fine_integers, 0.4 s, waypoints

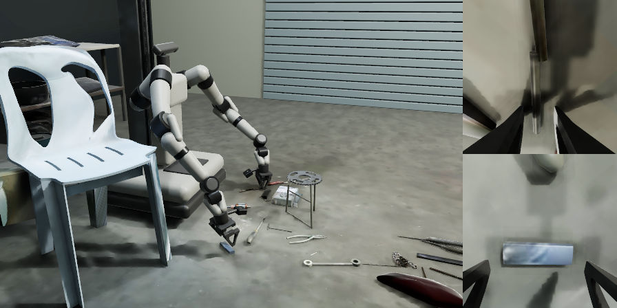R 408 -313 51, 15 18 -97, 79 -61 0, 89. L 384 301 13, 0 0 -100, -63 78 0, 27. Camera 920 -1650 937, -32 88 -34, 94 35 0
40843,-31319,5107,-27144,-13299,-3292,8850,38358,30067,1255,-10479,29600,51,2744

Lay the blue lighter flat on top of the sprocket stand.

40876,-31272,4731,-27211,-13276,-3256,8991,38595,30107,2071,-10466,29546,46,2768
